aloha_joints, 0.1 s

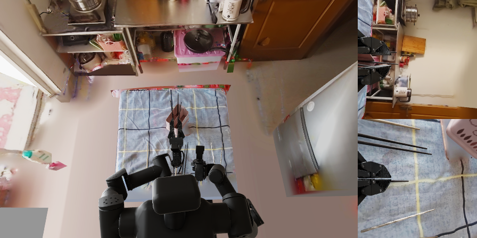R joints 10 -22 19 -124 -80 55 -75, 314 -144 17, 40 -4 -92, -9 -100 0, 4. L joints -30 20 -76 -91 25 -17 69, 513 -7 229, 99 1 12, 0 -100 7, 24. Camera 38 -23 1377, 39 0 -92, -3 -100 -1
[-0.518, 0.343, -1.327, -1.581, 0.436, -0.289, 1.210, 0.22, 0.181, -0.379, 0.338, -2.165, -1.395, 0.963, -1.307, 0.03]

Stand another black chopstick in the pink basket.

[-0.518, 0.343, -1.327, -1.581, 0.436, -0.289, 1.210, 0.23, 0.180, -0.379, 0.336, -2.172, -1.400, 0.965, -1.313, 0.00]
